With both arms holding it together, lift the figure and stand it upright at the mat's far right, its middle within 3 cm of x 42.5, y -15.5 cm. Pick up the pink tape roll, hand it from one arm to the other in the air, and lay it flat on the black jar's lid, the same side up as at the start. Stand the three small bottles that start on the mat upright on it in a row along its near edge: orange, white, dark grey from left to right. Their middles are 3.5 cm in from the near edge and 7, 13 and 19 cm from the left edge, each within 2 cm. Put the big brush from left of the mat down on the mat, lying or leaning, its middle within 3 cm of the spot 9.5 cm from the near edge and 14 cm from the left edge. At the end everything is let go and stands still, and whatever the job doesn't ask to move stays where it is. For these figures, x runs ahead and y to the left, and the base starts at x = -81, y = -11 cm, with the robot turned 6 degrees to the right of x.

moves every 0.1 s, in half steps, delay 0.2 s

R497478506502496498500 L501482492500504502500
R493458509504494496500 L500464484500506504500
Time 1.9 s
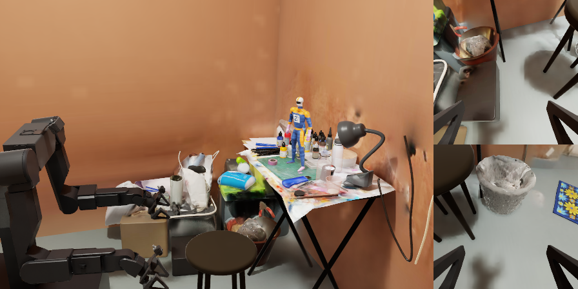C520 R461761591583556500510485402099e345735573 L447761726581556517511514402100e330735721

R490418517505490490500 L505426474498510502500
R486396517505486490500 L510398467498516500500
R482380516505484488500 L514376463500518498500
R482372516508484485500 L512372461500518498500
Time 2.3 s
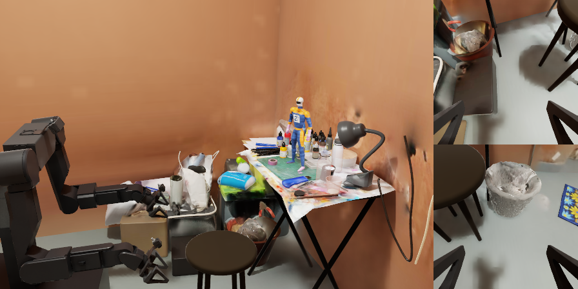C520 R459750596583555509518489402099e345735571 L446754722577563511504512401100e332735722

R482370520508484485500 L513372455500520498500
R484370520505484486500 L509376455500520500500
R486366521508482485500 L508374459500520500500
R492356519508484481500 L508376459498520500500
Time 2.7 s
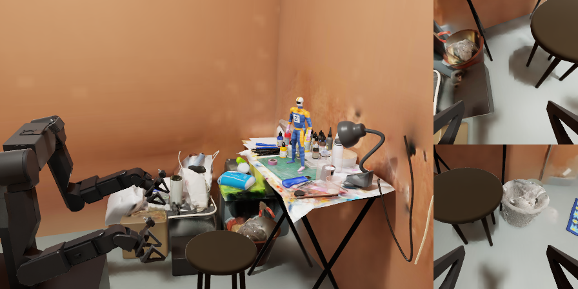C520 R454729602583550522529494405099e346734568 L447733714574567500491510401100e340732725

R490360517506486483500 L508378459500518500500
R487364525508484485500 L507380456500518502500
R486364523508482483500 L505382452498520502500e586436563
R486364521506484483500 L507382454500520500500e587372648
